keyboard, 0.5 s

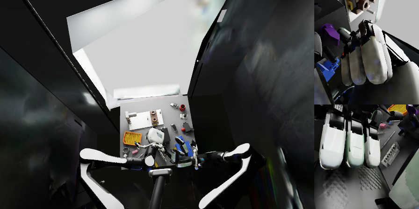R 57 1041 245, -55 41 73, 81 6 58, 69, tips 45 116 73, 50 24 82, 23 78 2, 36 76 -13, 48 75 -28. L -39 1113 295, 27 95 16, 23 -22 95, 25, tips 30 -102 65, 34 -54 70, 9 -85 -1, 27 -83 -16, 40 -82 -29. Camera 1189, -2 90 43, 100 2 0

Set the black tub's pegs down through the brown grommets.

R> z6 L> a8 r31 s6 i1 z6
